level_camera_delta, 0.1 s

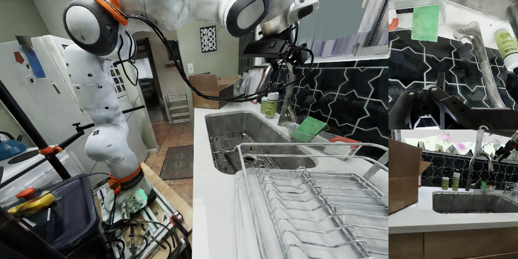R 360 53 545, 49 81 32, -38 -13 92, 78. Camera 627, -5 43 90, 99 13 0

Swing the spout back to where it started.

R445492543489509495499
